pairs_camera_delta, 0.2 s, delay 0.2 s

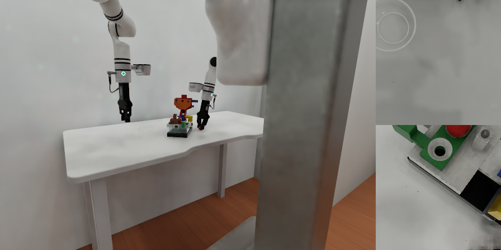R 68 6 1017, -19 97 14, -46 -21 86, 26. L -244 -27 762, -2 97 22, 63 18 -75, 30. Camera 273, 0 -97 -24

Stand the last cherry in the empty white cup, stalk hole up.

R: position x=+6 y=-30 z=-35 rotation rx=+0.0 ry=+2.6 rz=+1.0 grip=-2 | L: position x=+0 y=+0 z=+0 grip=+1
